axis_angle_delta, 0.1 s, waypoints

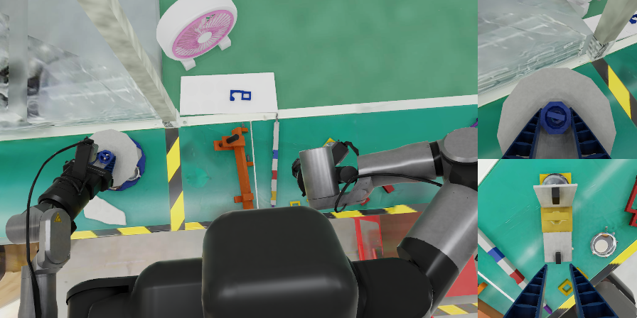R 239 -198 73, 12 -12 -98, -69 -72 0, 30. L 339 339 94, 65 -28 -70, -39 -92 0, 36. Camera 129 3 1147, 17 -1 -99, -8 -100 0

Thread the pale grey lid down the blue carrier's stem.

right position: 0.0 0.0 0.0; rotation: 0.04 0.43 -0.90 0.8; gripper: 3.0
left position: 0.0 -0.1 -1.4; rotation: -0.06 -0.32 -0.94 0.3; gripper: 0.0
